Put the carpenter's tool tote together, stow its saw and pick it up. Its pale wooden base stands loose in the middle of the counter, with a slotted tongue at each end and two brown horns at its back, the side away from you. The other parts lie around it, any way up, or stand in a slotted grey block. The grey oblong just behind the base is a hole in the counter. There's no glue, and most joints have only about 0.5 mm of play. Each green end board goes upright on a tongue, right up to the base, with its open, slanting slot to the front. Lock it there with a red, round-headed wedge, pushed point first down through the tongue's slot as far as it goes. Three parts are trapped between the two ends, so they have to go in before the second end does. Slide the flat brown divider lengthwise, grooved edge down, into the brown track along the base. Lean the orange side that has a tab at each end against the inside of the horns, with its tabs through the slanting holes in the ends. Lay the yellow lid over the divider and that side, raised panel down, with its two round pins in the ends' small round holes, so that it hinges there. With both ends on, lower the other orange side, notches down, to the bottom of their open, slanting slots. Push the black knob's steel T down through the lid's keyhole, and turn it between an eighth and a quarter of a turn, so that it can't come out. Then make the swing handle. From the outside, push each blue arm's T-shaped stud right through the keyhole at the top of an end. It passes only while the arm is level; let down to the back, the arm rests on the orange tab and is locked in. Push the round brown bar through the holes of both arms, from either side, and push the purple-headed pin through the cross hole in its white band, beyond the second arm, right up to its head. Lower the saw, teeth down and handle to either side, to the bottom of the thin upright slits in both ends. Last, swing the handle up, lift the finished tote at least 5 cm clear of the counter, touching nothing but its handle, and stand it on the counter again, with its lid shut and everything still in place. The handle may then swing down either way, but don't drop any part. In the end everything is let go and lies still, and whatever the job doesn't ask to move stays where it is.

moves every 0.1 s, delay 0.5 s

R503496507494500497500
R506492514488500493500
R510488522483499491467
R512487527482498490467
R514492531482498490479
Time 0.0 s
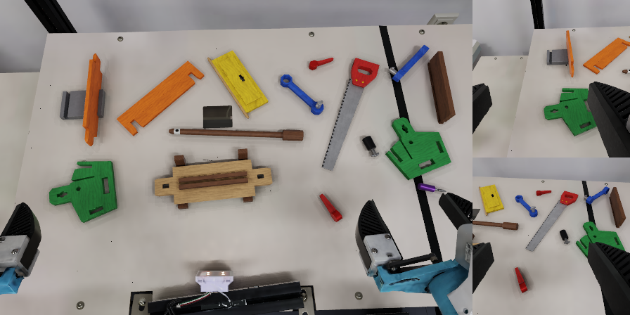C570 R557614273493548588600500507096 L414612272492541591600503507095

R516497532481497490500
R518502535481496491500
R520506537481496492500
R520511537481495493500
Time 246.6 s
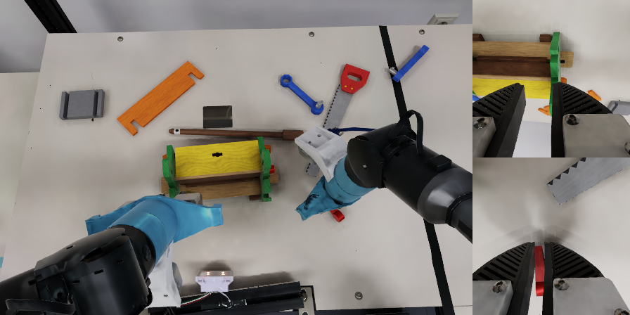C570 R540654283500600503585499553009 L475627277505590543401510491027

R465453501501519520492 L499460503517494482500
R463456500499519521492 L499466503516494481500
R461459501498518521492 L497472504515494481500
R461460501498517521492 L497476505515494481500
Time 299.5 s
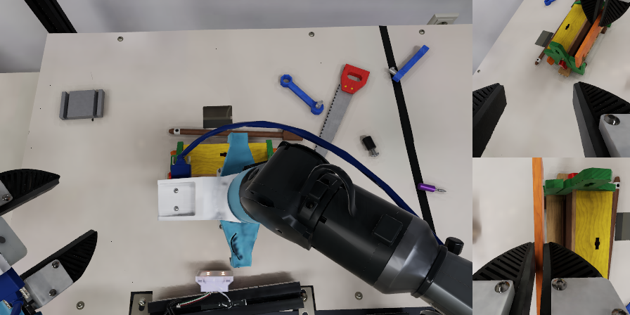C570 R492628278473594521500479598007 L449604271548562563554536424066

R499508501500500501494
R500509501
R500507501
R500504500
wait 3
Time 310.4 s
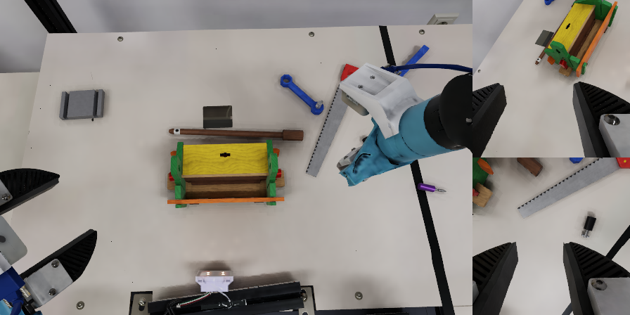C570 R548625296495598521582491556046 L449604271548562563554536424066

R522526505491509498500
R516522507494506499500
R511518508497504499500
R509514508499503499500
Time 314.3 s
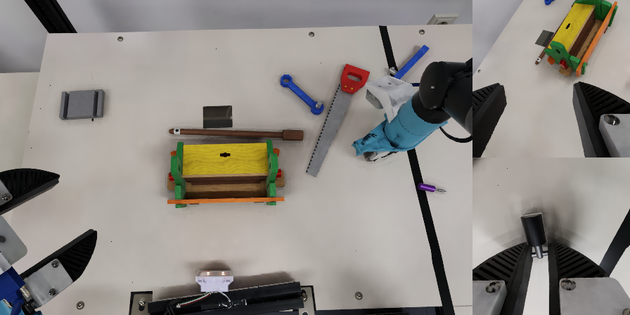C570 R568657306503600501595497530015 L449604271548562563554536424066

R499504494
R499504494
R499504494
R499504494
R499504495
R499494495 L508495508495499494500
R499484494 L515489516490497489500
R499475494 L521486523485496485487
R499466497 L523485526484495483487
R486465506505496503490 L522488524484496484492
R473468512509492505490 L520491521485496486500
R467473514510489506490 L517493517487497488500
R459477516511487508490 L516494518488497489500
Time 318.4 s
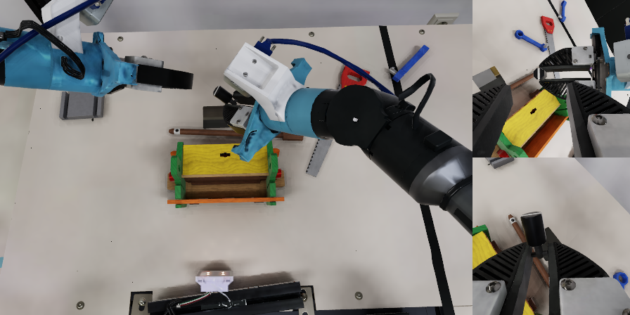C570 R496622316447570548558488581015 L479604315578556528562437452053

R492486497504499503490
R494488498503499503490
R496489498502499502490
R497489499502499502490
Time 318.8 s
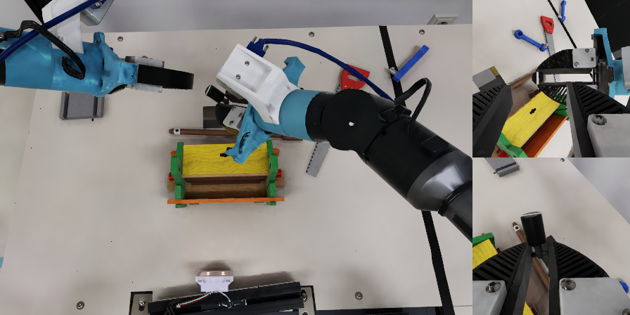C570 R494620315445567549556486582015 L480604315578556527561437452053

R497490499
R497490499
R498491499
R498493499
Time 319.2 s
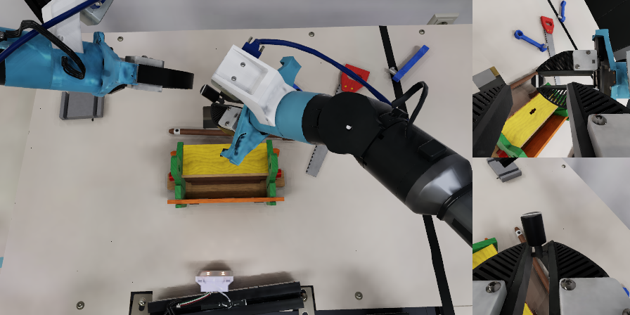C570 R492619315443565550556486582015 L480603315578556527561437452053

R498495499
R498497500
R499498500
hold
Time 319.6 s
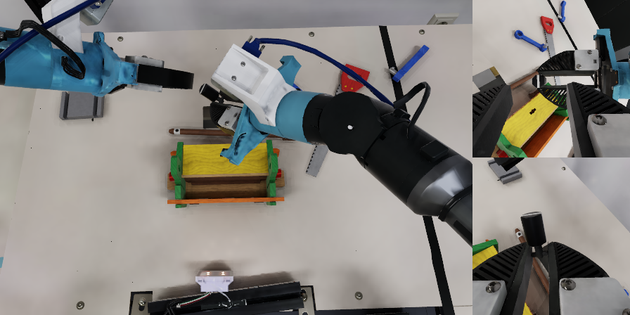C570 R492618315443565550556485582015 L480603315578556528561437452053

hold
hold
hold
hold
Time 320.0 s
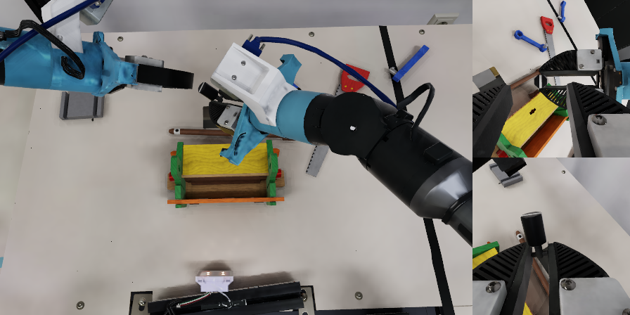C570 R491617315442564551555485582015 L480603315578556528561437452053

hold
L507506502501499498485
L512511504502498497485
L513514504503498497491
L511514505502498499500
L509513506
L509513506
L508514505
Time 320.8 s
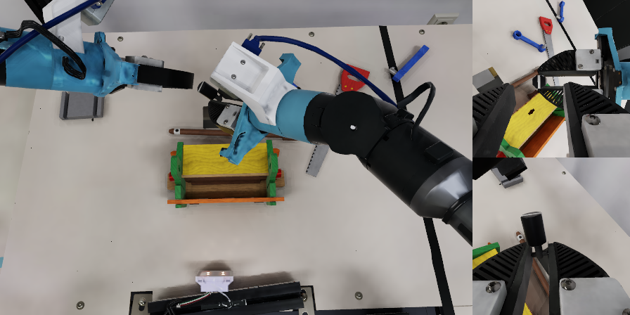C570 R491616315442564551555485582016 L481603315579555528561437452043

L507515505
L506514505
L506514505
L505513505
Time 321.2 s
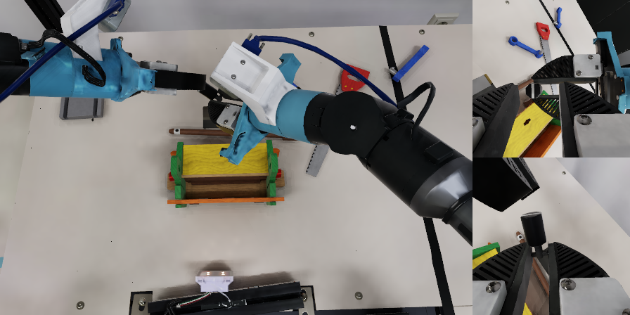C570 R491616315442564551555485582016 L485605315580552530560436451038

L503511504
L500510503
L499508503
L499508503
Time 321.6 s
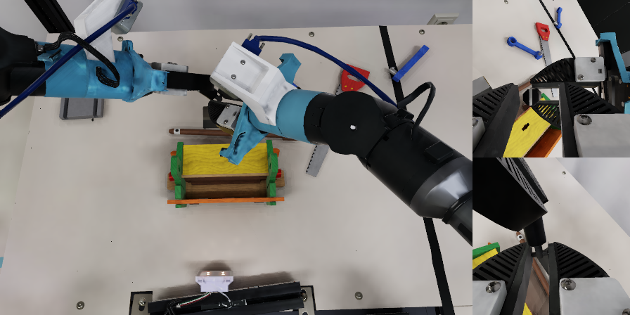C570 R491616315442564551555485582016 L488607316580552530560436451038

L499507502500500501462
L499505501500500500462
L499503500500500500476
L500502499500500500485
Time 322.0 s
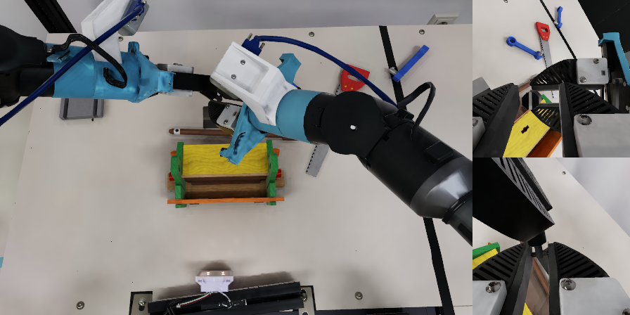C570 R491616315442564551555485582016 L489608317580552530560436451038

L501502498500500500485
L501501498500500500485
L501501498
L500501498
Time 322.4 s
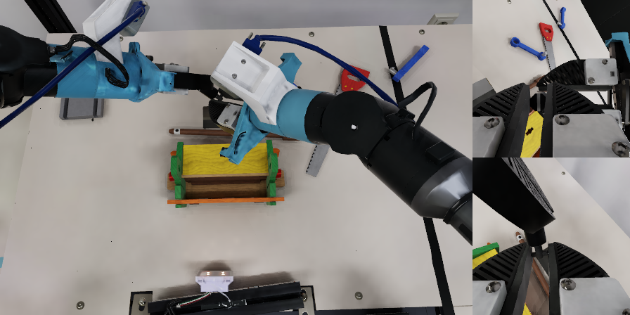C570 R491616315442563551555485582016 L488609318579552531561437452016

L500501498
hold
hold
hold
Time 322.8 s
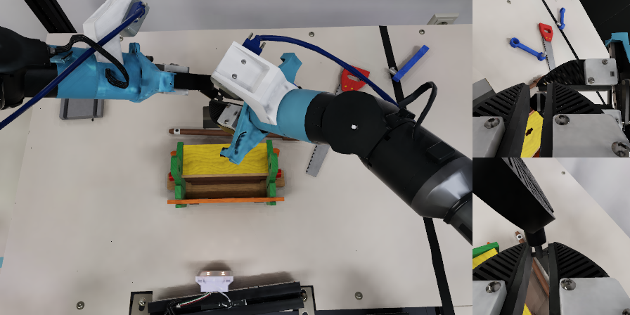C570 R492616315442564551555485582016 L488610318579552531561437452016

R499500500501501500515
R499500500501501500515
R499500501501501500512
R503501501 L499498502
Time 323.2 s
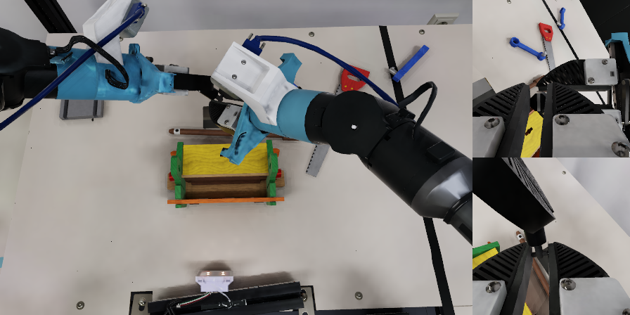C570 R491616315442564550555485582016 L488610318579552532561437452016

R504501502 L498497503
R503502501 L498497503
R502502500 L498497503
R502502500 L498497503
R502502499 L499497503
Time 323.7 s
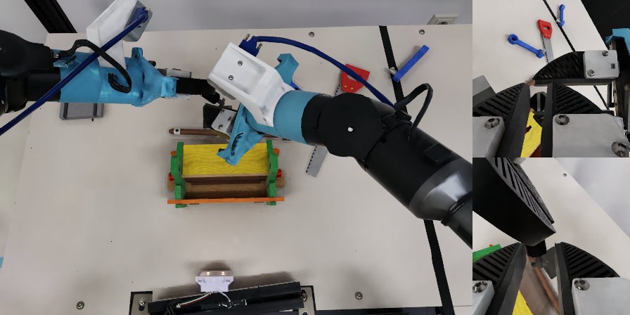C570 R490616314441563551555485582029 L489611317580552530560437452016

R509493493 L500498502
R516485486
R518482484
R516486484
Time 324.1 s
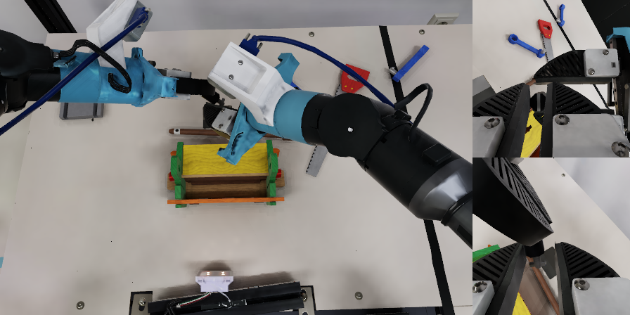C570 R491616315442563551555484582029 L489611317579552530560437452016

R522491482495501501500 L503503496501504503490
R531494479493503501500 L506506493504508506490
R537494477492505502500 L507509491506511508490
R525497483494504502500 L507509490504510506490
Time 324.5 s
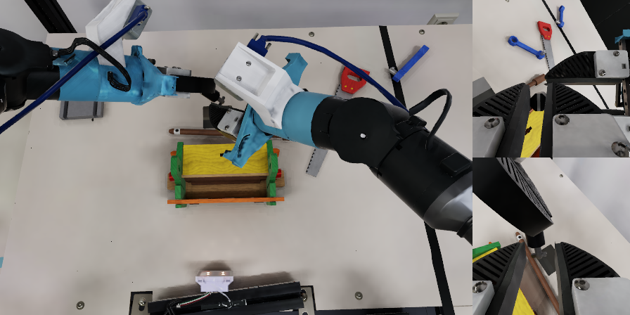C570 R494613313442562553556483581029 L489610317580552531560437451016

R524500481492505502532 L508510488504512506490
R528503478490506503532 L509510487505513507490
R535504473488508504519 L510511486507515508490
R524505480491505503500 L508509488505511506490
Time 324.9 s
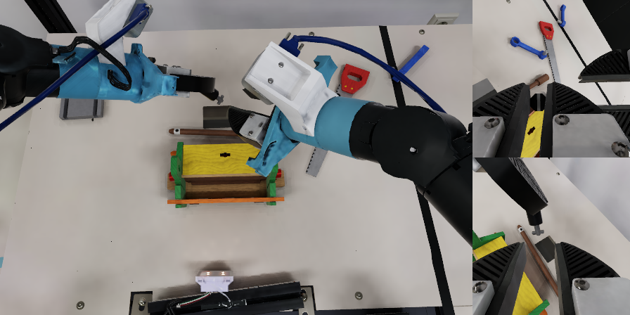C570 R502608308443563553558486580029 L489610317578554531561441448016

R521505477491506504500 L507510488505511506490
R522505473490508505500 L507510488505512507490
R527506467488510506500 L508511487506515508490
R525508462487510507500 L508511486507516509490
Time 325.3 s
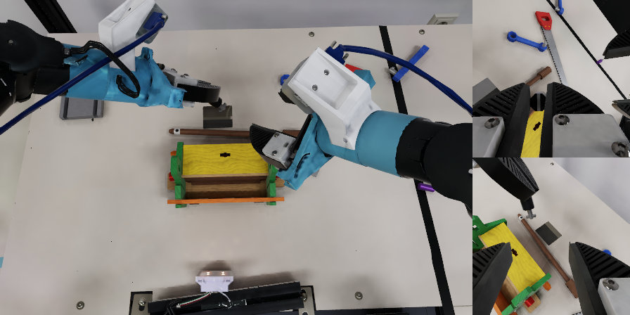C570 R512606303445565553565493576059 L491612315577558526559448438016

R522510460487510507500 L507512485507516509490
R518510460488510507500 L507511486507515509490
R510507471491506506500 L505509489504511506490
R502504483494502504500 L505510488506514508490
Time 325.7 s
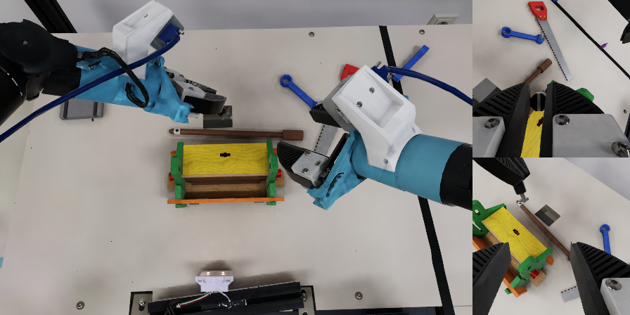C570 R521607296448567553572501570060 L493614313576562521555457429016

R497501492496500503500 L505512486508517510490
R496500496498499502500 L506514485510521512490
R496500497498499502500 L505515484510522512490
R496500497 L504516485510522513490
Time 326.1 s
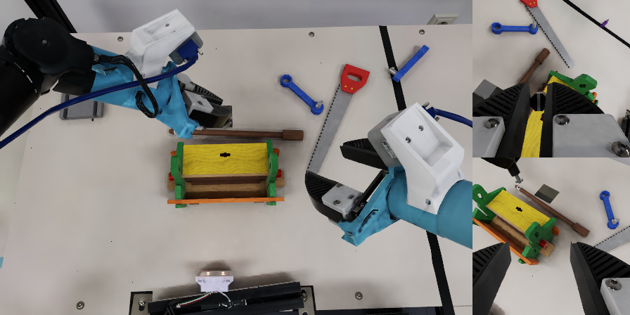C570 R530609284451570552580512559060 L494617310572567516548468418016

R497500497 L503517486509522513490
R498500498 L502513489506516509490
L501512491504512507490
L500512493503509505490
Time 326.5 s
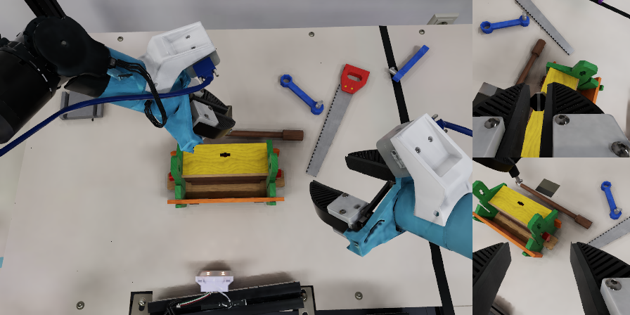C570 R531610282451571551581515557060 L496619307568573511536480409016

L501512494503509505490
L501513494503509506490
L501513494502509506490
L501512494502508505490
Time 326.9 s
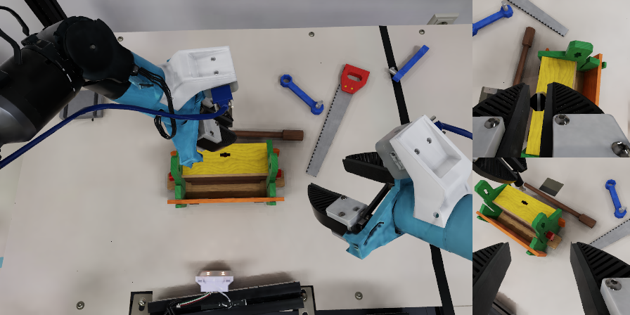C570 R530610281449571550580517558060 L497623303560580505518493402016

L501509494501506503490
L501506495500504502490
L501505495499503501490
L501504495499503501490
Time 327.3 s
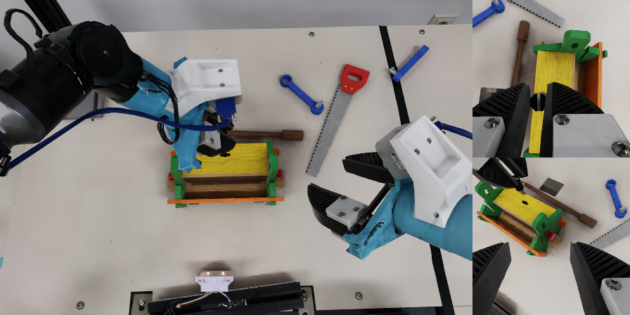C570 R530610281449571550580517558060 L496626302556583504511497401016

L501504495499503501490
L501504495
L501503496
L501502497
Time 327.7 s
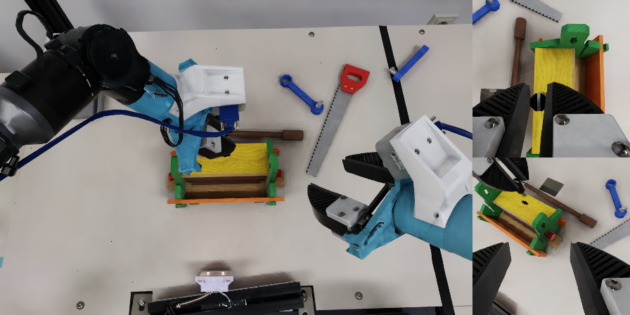C570 R530610281449571550580517558060 L497627302554584503507499400016

L500501498
hold
hold
hold
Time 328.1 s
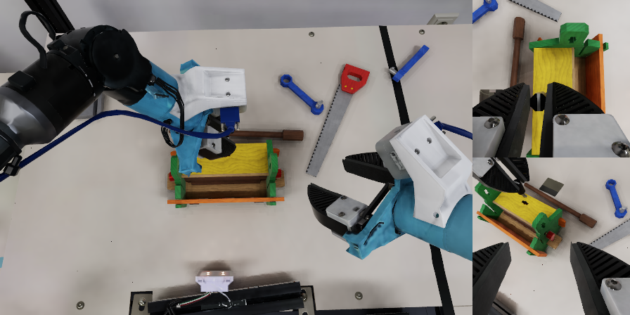C570 R530610281449571550580517558060 L497628302554584502505500400016

L500503500
L500506499500500502490
L500506499
L499509497
L499509497
L499508498
L500505501
L501502502
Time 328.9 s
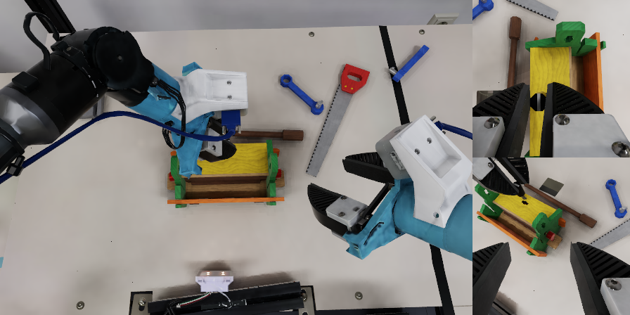C570 R530610281449571550580517558060 L497629301553585501503499400017

L501501502
L501501502
L501501502
L501500502
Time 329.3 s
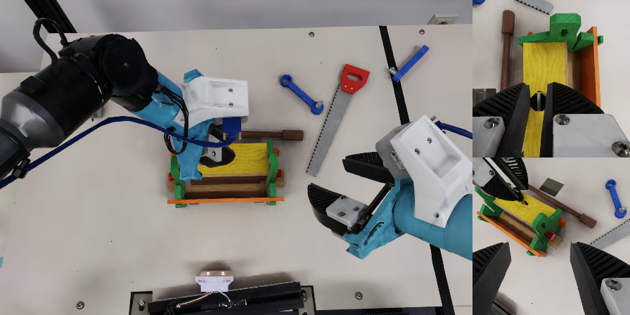C570 R530610281449570550580517558060 L496631299552586500503498400017

hold
hold
hold
hold
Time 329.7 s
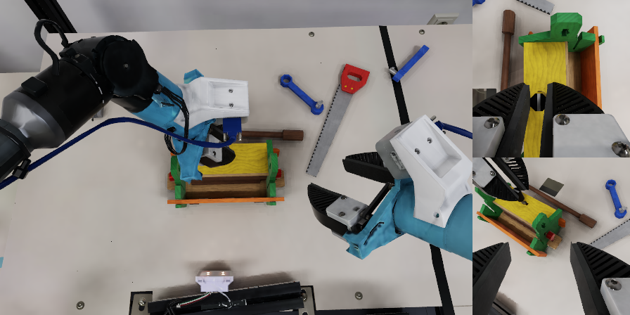C570 R530610281449570550580517558060 L497632300552586500503498400017

L500500500500500501490
L500499501
L501501501
L500503502
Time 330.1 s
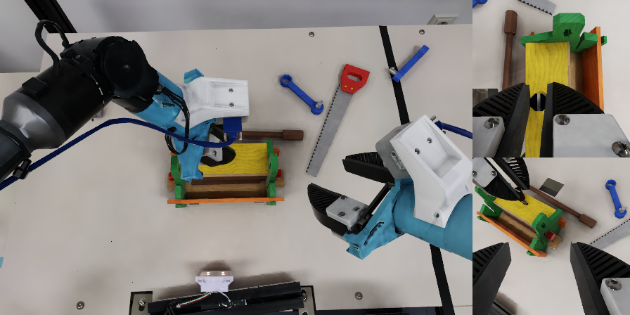C570 R530610281449570550580517558060 L497632300552585501504499400017

L500504502
L499505502
L499505502
L499507501
L499509501
L499512500
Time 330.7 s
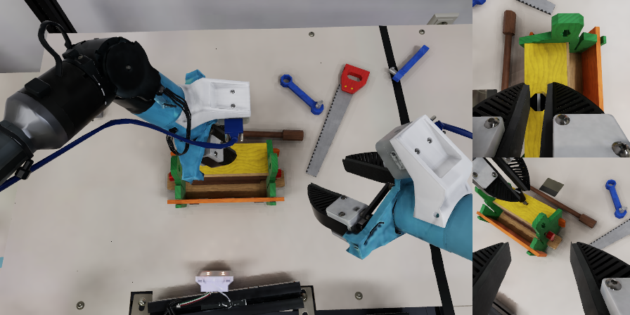C570 R530610281449570550580517558060 L497632300552586501503499400017

L499512500
L500500500
L500500500500500500490
hold
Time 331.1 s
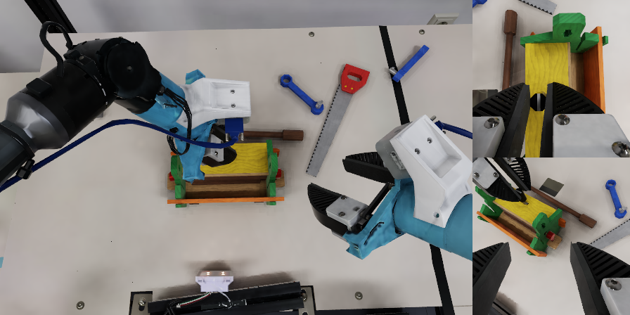C570 R530610281449570550580517558060 L497632300552586501503499400017

hold
L500501500
L500500500
L499500500500500503490
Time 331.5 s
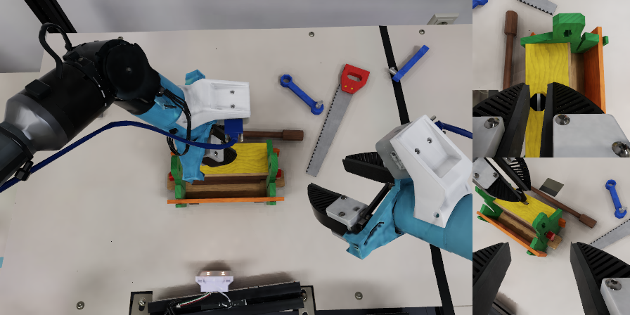C570 R530610281449570550580517558060 L497632300552585502503500400017

L498501501500499506490
L498501501500499505490
L498500500500499504490
L498500500
L498500500
L498500500
L498500500
L498500500
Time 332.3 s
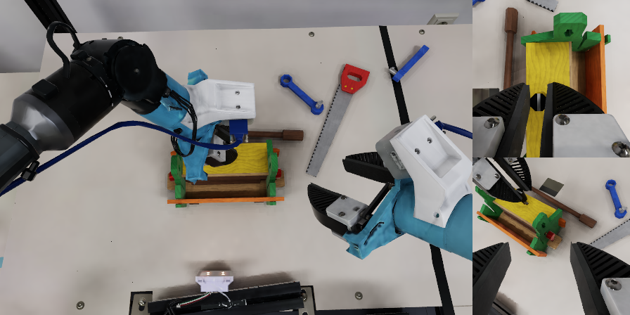C570 R530610281449570550580517558060 L497633300549587502504501400017

hold
hold
hold
hold
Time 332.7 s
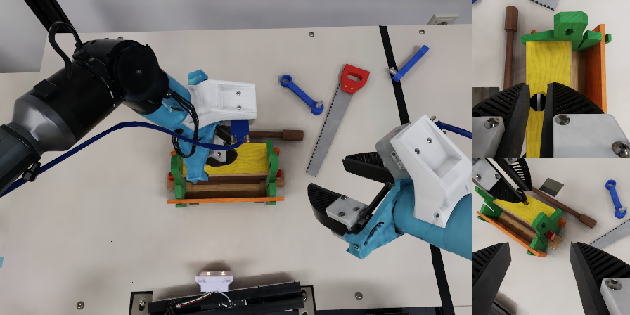C570 R530610281449570550580517558060 L497633300548588503504501400017

hold
L500500500
L500502500
L500503501
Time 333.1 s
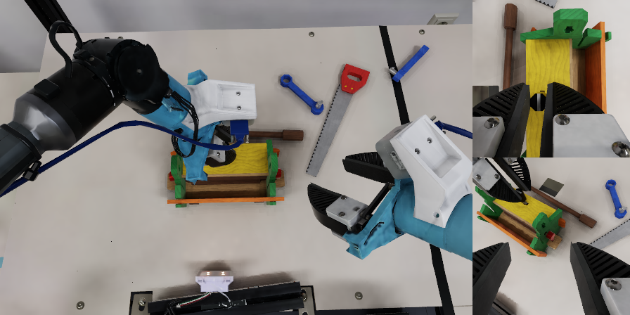C570 R530610281449570550580517558060 L497633300547588502504500400017

L500504501
L500505500
L500505500
L500508501
L500510501
L500510501
L500510501
L501511501
L501510501
L501508501
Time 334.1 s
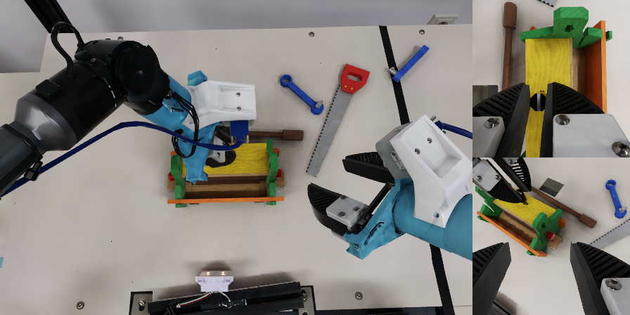C570 R530610281449570550580517558060 L497634300547588502504500400017

L501505501
L501505501
L501505500
L501504500
